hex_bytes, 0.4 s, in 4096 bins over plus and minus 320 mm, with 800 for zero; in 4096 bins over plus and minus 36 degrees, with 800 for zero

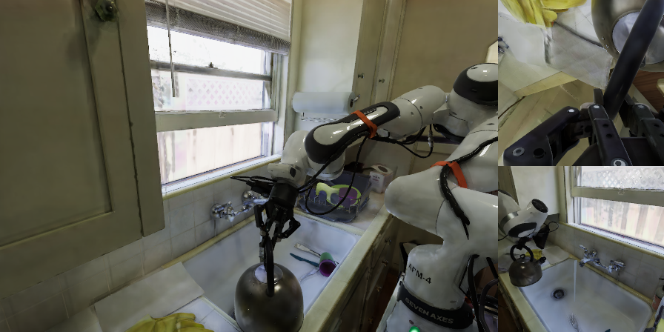R 53 364 536, -34 72 -61, 90 43 0, 21. Camera 614, 0 28 96, 100 -1 0

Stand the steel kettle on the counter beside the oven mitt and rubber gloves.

7907AD8C67D07EB7F4FFF
